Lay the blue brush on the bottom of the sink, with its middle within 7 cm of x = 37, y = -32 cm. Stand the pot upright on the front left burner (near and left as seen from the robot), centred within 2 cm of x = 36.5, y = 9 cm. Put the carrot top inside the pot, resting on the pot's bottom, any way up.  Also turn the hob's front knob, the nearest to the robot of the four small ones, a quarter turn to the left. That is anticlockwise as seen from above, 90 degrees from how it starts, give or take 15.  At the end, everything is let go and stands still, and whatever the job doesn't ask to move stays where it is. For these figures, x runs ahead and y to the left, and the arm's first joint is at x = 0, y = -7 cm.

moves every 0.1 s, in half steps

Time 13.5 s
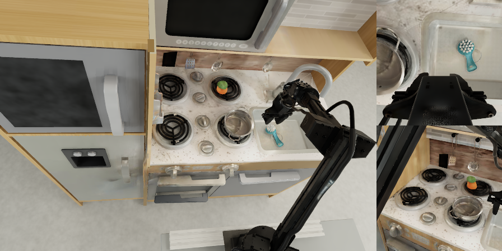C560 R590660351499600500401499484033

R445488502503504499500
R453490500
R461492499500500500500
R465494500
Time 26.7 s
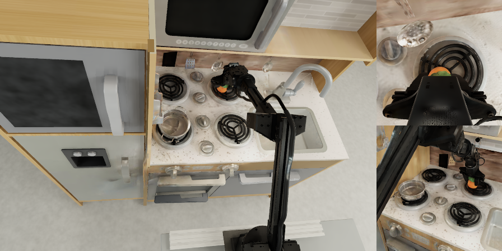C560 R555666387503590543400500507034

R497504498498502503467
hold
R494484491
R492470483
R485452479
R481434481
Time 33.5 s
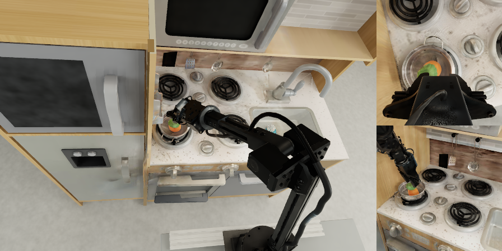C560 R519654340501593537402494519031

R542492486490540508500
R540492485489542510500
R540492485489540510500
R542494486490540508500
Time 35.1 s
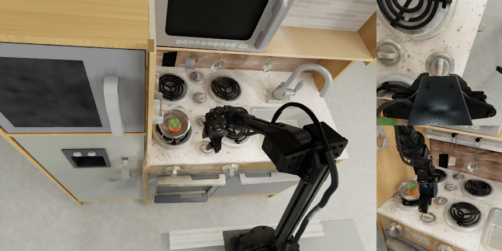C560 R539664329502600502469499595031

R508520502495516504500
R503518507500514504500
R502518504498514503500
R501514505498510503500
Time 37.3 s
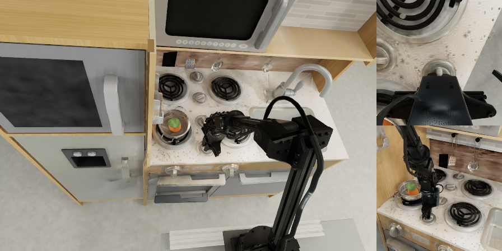C560 R540672329500600500451500587010

R500500500500402500491
R499498502502396501491
R499498502502392501491
R499500502500396500491
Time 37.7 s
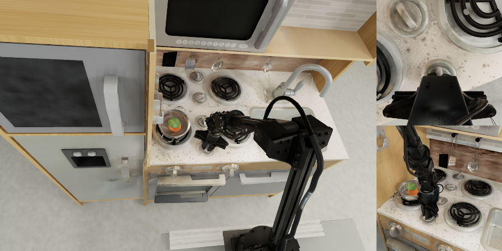C560 R540672329500600500403500526010

R502500501500402500491
R502500501500426500491
R500500500500452500491
R498500499500476500491
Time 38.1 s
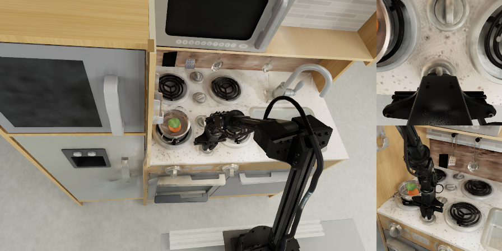C560 R540672330500600500402500479010

R500498500501494498491
R500500500
hold
R500500500500496500519
R500498500500496500519
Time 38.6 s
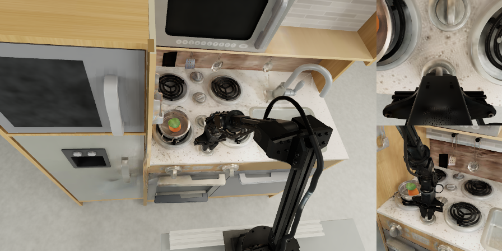C560 R540672330500600500403500478020

R500500500501498498514
hold
hold
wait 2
R500474500
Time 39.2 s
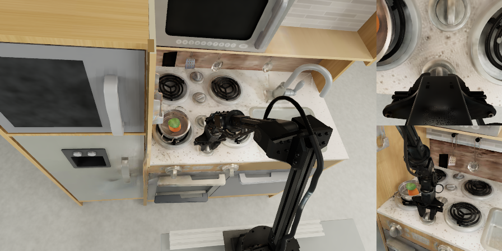C560 R540672329500600500403500478027

R498450499
R498428503
R498418503
R499430506
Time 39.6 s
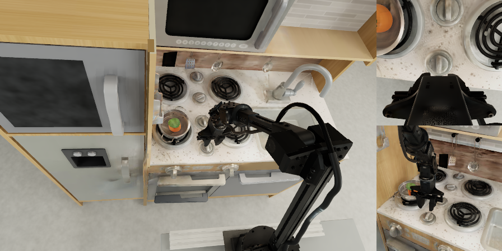C560 R540660329500600498403500478027

R498446508506500501500
R500470504
R501486503
R500496500
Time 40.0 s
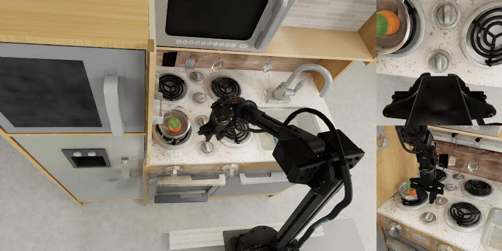C560 R540655329500600500403500478027

hold
R499496502
hold
hold
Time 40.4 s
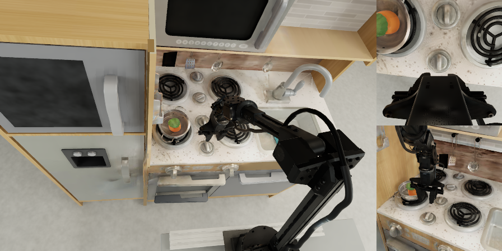C560 R540655329500600500403500478027

hold
hold
hold
hold
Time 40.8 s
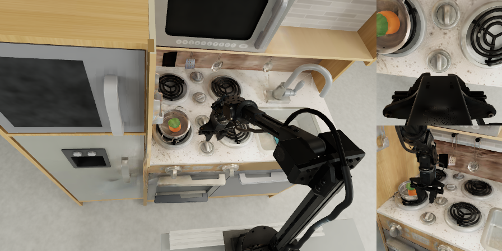C560 R540655329500600500403500478027

hold
hold
hold
hold
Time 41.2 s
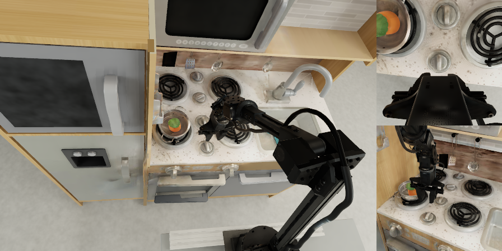C560 R540655330500600500403500478027

done
